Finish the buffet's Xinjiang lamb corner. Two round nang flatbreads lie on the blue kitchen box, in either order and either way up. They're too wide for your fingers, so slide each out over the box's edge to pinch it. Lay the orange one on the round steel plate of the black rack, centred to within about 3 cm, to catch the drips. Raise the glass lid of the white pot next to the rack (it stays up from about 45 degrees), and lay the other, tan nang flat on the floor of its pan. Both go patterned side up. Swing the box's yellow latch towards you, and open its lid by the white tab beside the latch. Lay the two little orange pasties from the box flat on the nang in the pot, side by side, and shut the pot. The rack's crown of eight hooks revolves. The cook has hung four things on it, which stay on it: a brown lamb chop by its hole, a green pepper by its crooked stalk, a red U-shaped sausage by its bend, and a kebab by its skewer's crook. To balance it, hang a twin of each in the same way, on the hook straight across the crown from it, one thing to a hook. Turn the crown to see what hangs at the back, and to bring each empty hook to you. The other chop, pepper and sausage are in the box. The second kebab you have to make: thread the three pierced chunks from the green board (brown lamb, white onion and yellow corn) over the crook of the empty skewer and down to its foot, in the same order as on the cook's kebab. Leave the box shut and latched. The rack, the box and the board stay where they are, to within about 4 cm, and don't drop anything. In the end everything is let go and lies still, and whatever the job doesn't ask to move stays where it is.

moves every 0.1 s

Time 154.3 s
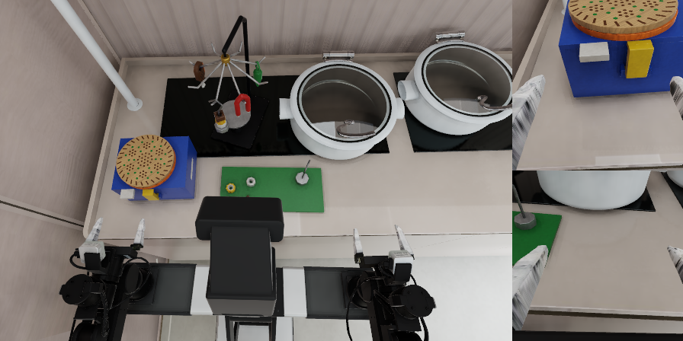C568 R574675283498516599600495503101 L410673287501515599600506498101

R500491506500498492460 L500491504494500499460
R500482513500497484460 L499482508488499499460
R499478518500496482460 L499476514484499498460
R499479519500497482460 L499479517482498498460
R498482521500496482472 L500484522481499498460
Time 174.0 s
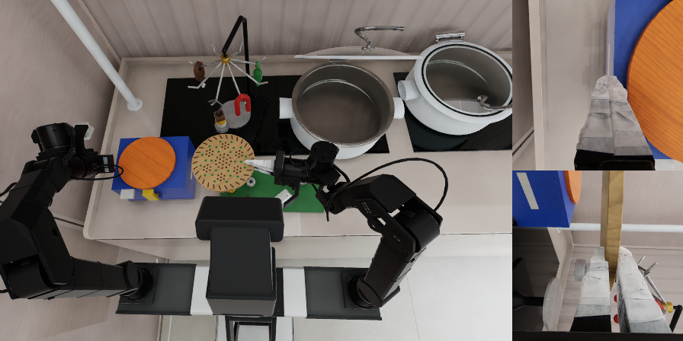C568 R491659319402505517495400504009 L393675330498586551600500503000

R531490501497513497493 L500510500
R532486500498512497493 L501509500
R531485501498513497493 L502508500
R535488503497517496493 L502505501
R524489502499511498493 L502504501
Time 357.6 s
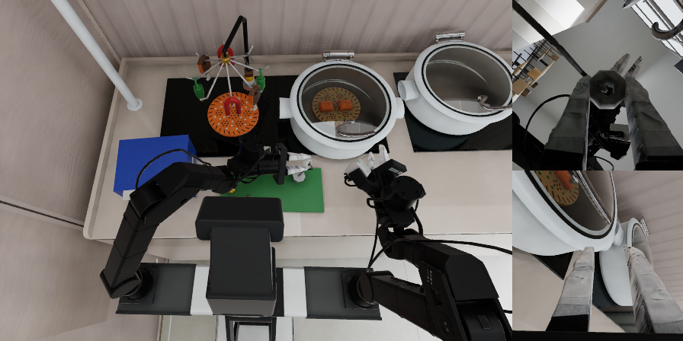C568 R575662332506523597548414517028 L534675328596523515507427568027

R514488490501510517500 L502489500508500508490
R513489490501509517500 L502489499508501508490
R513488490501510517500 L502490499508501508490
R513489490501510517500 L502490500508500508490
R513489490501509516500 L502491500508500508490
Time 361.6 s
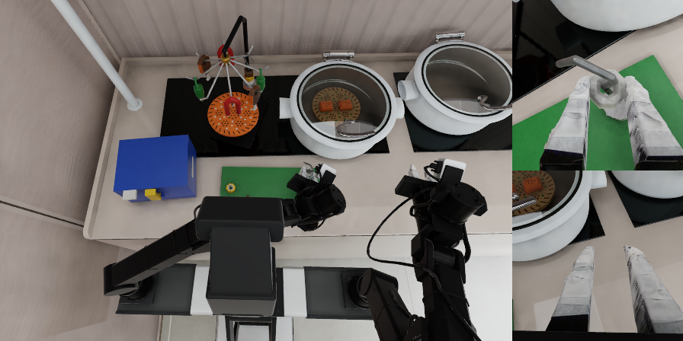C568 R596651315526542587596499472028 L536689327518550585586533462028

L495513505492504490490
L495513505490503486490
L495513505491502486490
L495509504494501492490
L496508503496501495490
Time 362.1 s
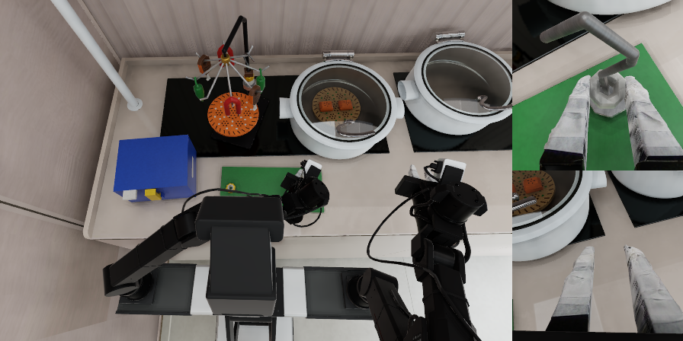C568 R596651315526542587596499472028 L535696327532557576588511455028

L498508502497501495490
L498510502497501496490
L497511502497500497490
L498509503498500497490
L498509502498501497490
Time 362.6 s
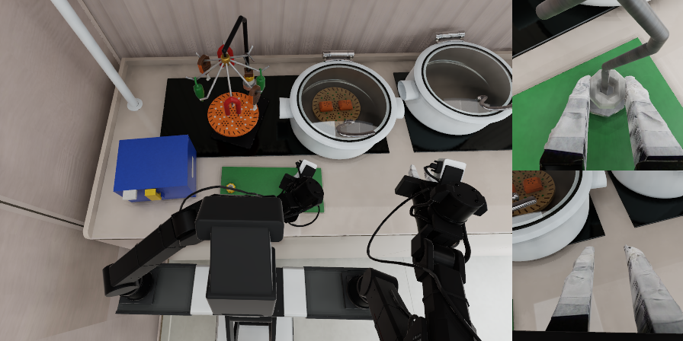C568 R596651315526542587596499472028 L535699327537557573588503453028

L498510502498501496490
L497507503
L497504503
L499501503
hold
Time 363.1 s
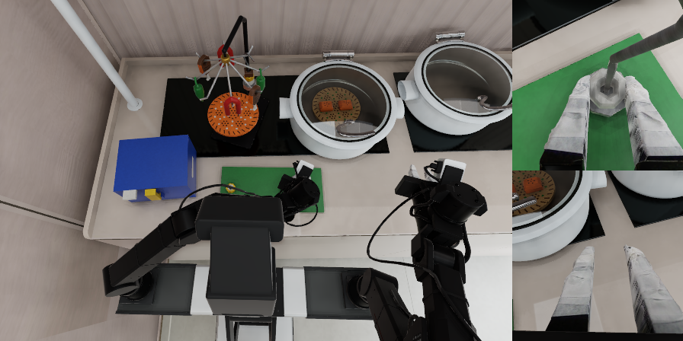C568 R596651315526542587596499472028 L535701328539557572588500452028

hold
L499501501
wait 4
L500500500500500500520
L500500500500500500520
L500500500500500500514
hold
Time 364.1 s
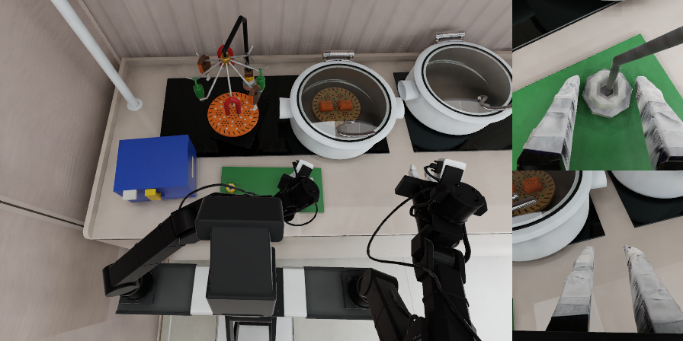C568 R596651315526542587596499472028 L535701328539557572588500452046

hold
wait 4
L495496491
L491493482
L486485474
L484477470501500498500
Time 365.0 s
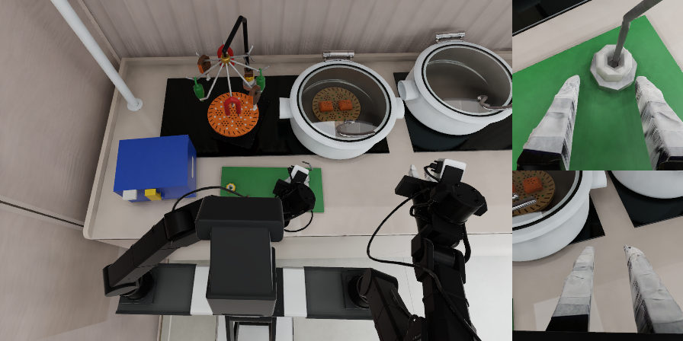C568 R596651315526542587596499472028 L530700322538558572588500453046

L478474478503498496500
L474476486505497494500
L469479492506496494500
L465483493505496494500
L463486494505495495500
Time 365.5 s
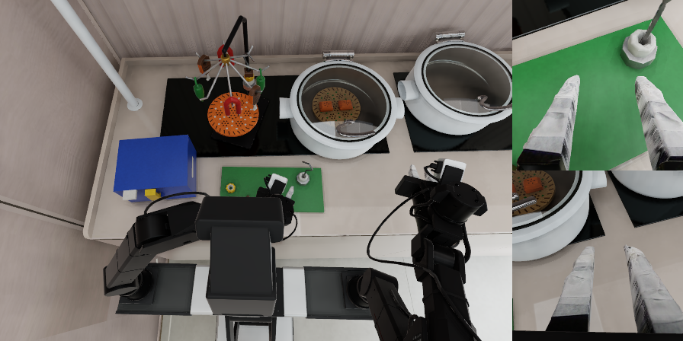C568 R596651315526542587596499472028 L516693317538550578591496459046

L461488495505494496500
L473492496503496497500
L473497497502497499500
L468500498502495499500
L466502498501495500500
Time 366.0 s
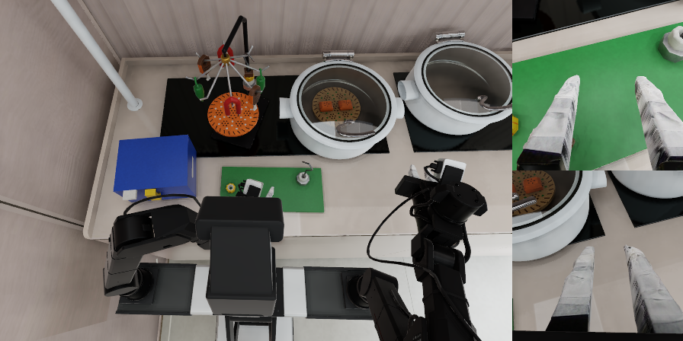C568 R596651315526542587596499472028 L501691316533545583594495465046

L466505499501495501500
L464506499501494502500
L463509499500494503500
L474506500500496502500
L478504501500496501500
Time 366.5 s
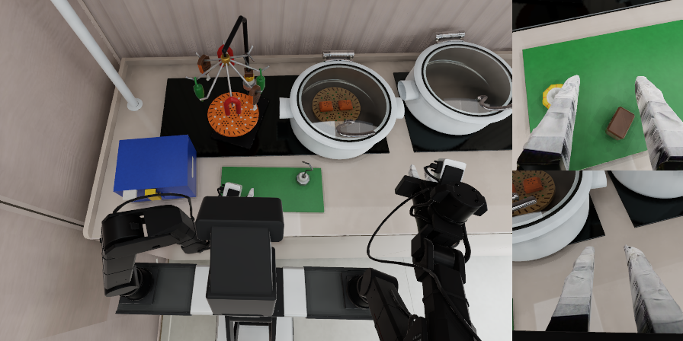C568 R596651315526542587596499472028 L487695316526545585596497473046

L480504500500496501500
L480505500500497502500
L484504500
L487503500500498501500
L489503500
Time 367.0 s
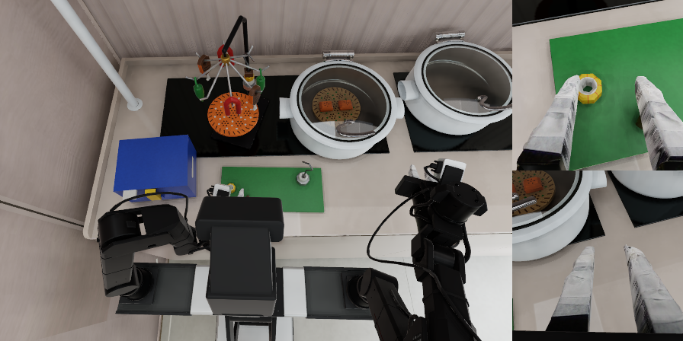C568 R596651315526542587596499472028 L479697316522546586597498476046

L491503500500498501500
L491503500
L492502500
L491503500500498501500
L494502500
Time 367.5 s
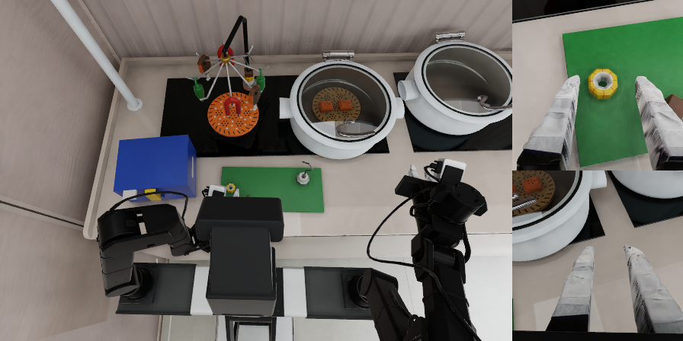C568 R596651315526542587596499472028 L476698316520546587598499478046

L497501500
hold
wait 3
L500505502503498500500
L501509504505497500500
L502517504504498501500
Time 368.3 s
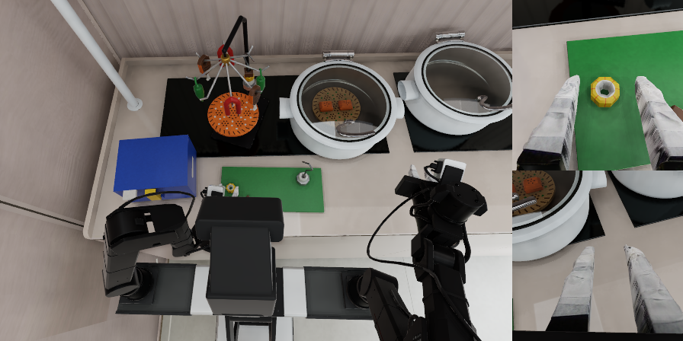C568 R596651315526542587596499472028 L476697317518541589598497482046

L501520503502498502500
L500519503501498503500
L499514502500499503500
L500511502
L500510503
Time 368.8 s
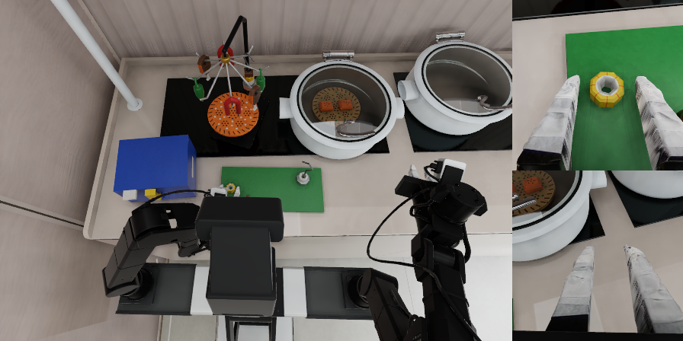C568 R596651315526542587596499472028 L476702319515538591599498485046

L501510504
L500511504
L501509503
L501507501
L501504500
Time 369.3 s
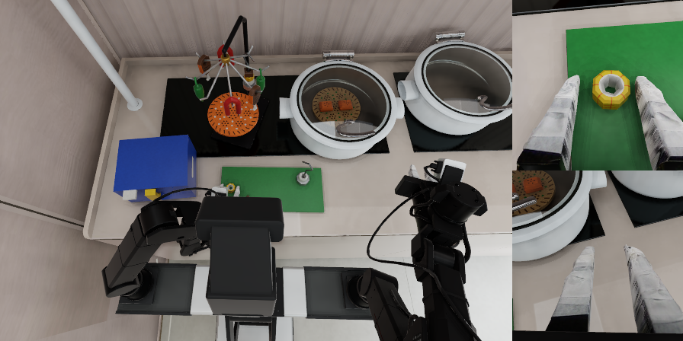C568 R596651315526542587596499472028 L476705320514539591599499485046

L501503500
L501502500
hold
hold
hold
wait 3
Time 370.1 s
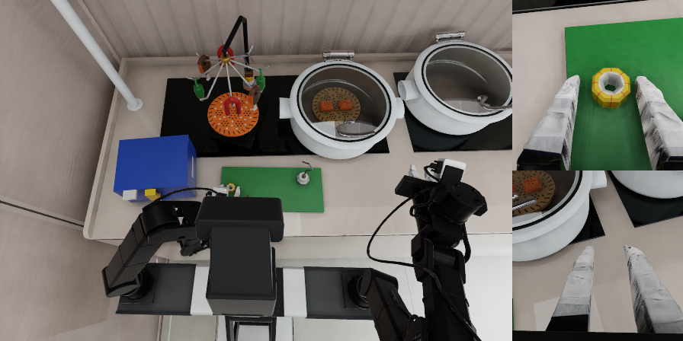C568 R596651315526542587596499472028 L476706320514539591599500485046

L500500500500500500471
L500500500500500500471
L500500500500500500482
L500500500500500500490
L500500500500500500490
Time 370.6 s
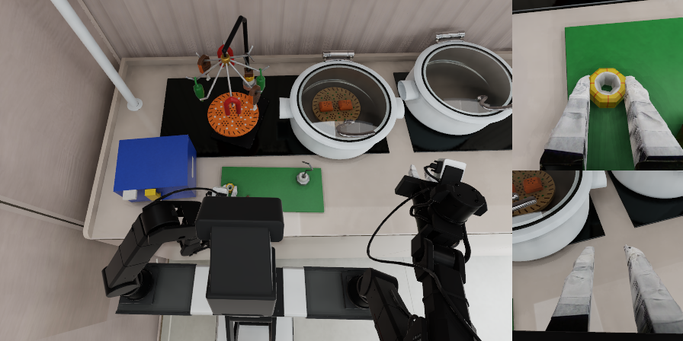C568 R596651315526542587596499472028 L476706320514539591599500485027

L500500500500500500490
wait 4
L500487500
L501474500
L503469501498500496490
L508468503497500491490
L510474504495500489490
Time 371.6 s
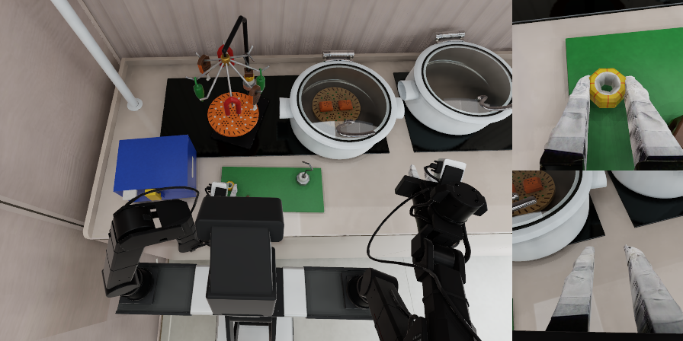C568 R596651315526542587596499472028 L477700320516545588599497484027

L511478504494499487490
L512482505491499485490
L513485506489499484490
L513485507488498484490
L513485507488498484490
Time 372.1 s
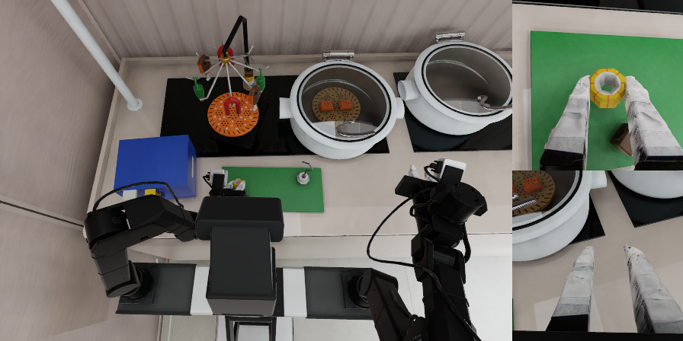C568 R596651315526542587596499472028 L484696321527557577595471488027

L514486507488499484490
L513487507488499484490
L512488507487498485490
L512488508487498485490
L513488508488499484490
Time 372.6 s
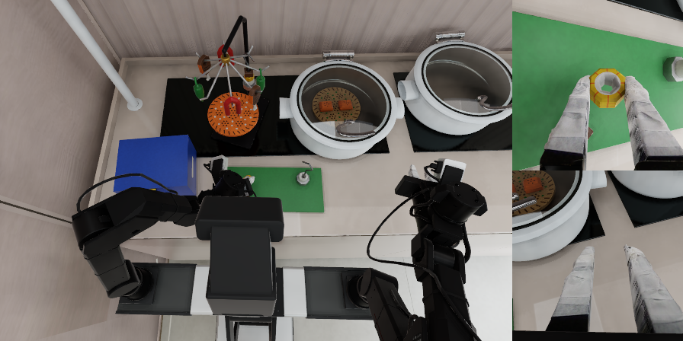C568 R596651315526542587596499472028 L492692322543566562584446499027

L513489508488498484490
L512490507487498485490
L513491507487499486490
L512492507487499486490
L512493507486498486490
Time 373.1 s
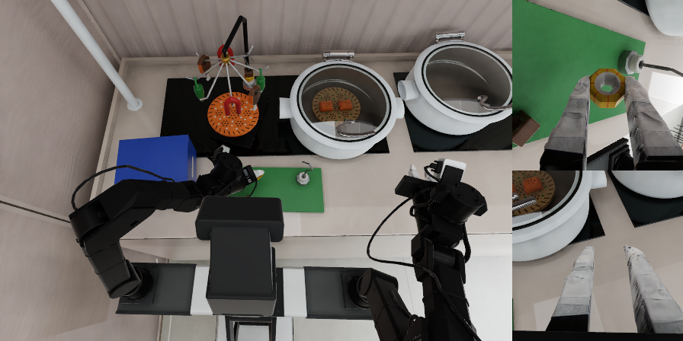C568 R596651315526542587596499472028 L498687324559565547569428513027

L512495507486498486490
L513495507487499486490
L513496507486499486490
L513496507486499486490
L513496508487499486490
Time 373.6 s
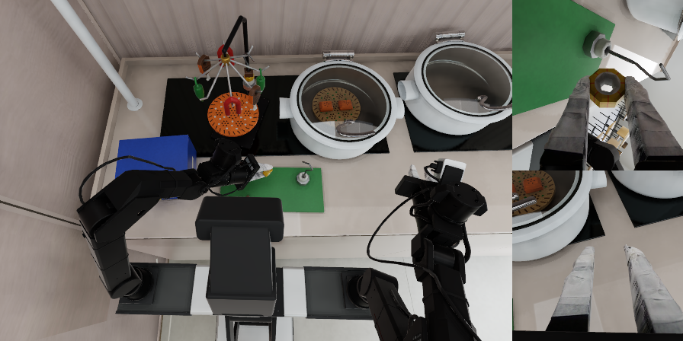C568 R596651315526542587596499472028 L506683325576557530547419535027

L513497507486499486490
L513497507486499486490
L513498507487499486490
L514498507486499486490
L514499506486499487490
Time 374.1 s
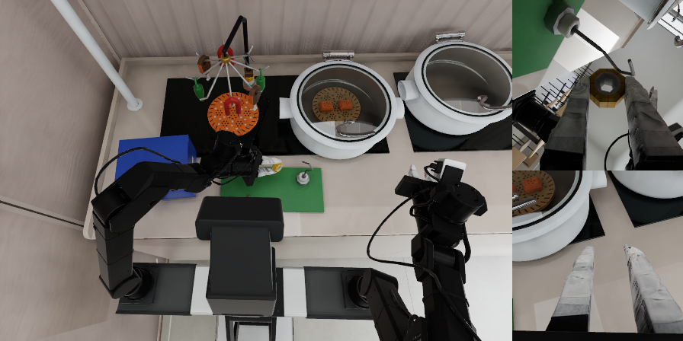C568 R596651315526542587596499472028 L513680327589542517526421556027

L508501505492499493490
L507502504493500493490
L509499503491500491490
L509499504492500492490
L505502503495500496490
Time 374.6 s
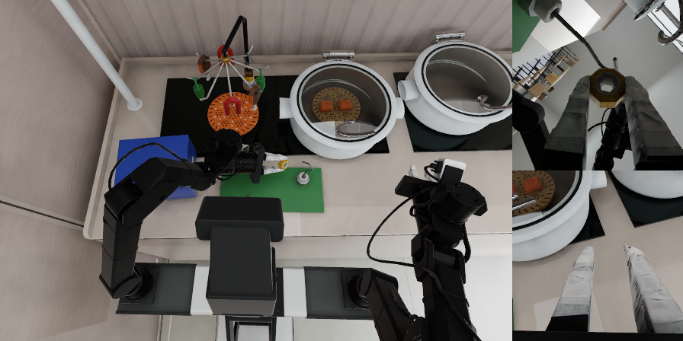C568 R596651315526542587596499472028 L517679328594532512516427566027

L505501503495499496490
L506499502494499494490
L507498502494500493490
L507500502493500493490
L505502502495500496490
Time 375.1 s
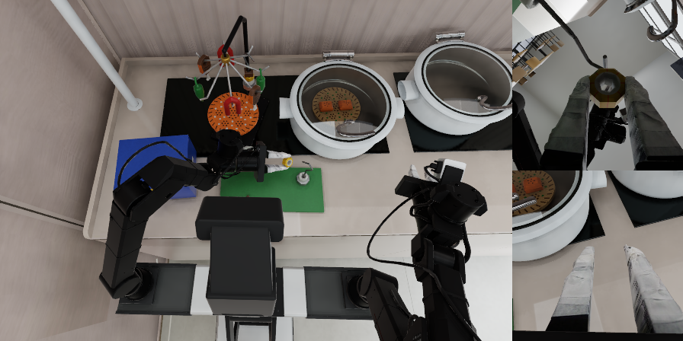C568 R596651315526542587596499472028 L520677329597523510508433574027

L502503501
hold
hold
hold
L506503503
L512507505499499499490
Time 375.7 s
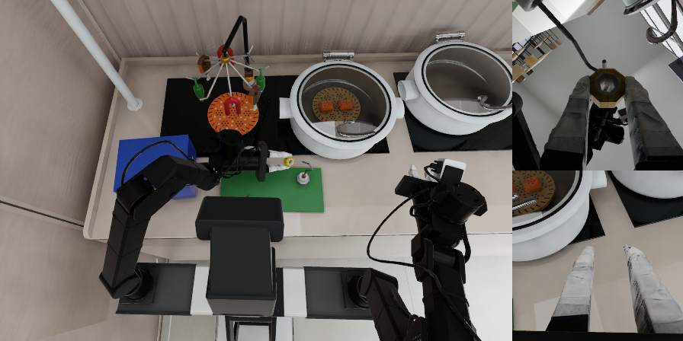C568 R596651315526542587596499472028 L522678330597522510507433574027

L516512506
L518515505499499501490
L515513503
L512510501
L509507499
